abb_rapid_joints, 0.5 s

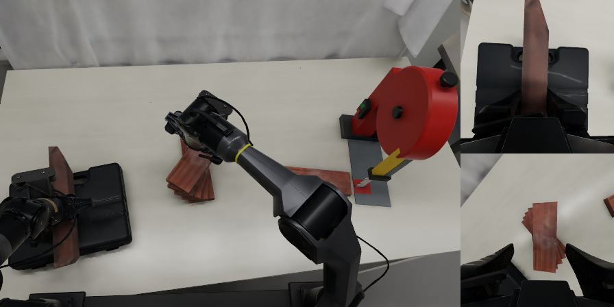R joints 44 117 -101 -13 66 82, 370 -18 164, 31 -1 -95, -54 -82 -16, 99. L joints -7 73 -25 15 28 -32, 231 297 94, 36 8 -93, 22 -98 0, 40. Camera -9 -7 869, 44 -11 -89, -5 -99 10
T_ROB_R: MoveAbsJ [43.7,117.4,-100.8,-13.0,66.3,81.6], vmax, fine, tool0;
T_ROB_R: g_MoveTo 99.3;
T_ROB_L: MoveAbsJ [-7.3,72.8,-25.4,14.6,28.3,-31.6], vmax, fine, tool0;
T_ROB_L: g_MoveTo 39.9;

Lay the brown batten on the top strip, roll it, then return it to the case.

T_ROB_R: g_MoveTo 99.4;
T_ROB_L: MoveAbsJ [-7.5,73.0,-25.3,14.5,29.1,-31.5], vmax, fine, tool0;
T_ROB_L: g_MoveTo 26.0;
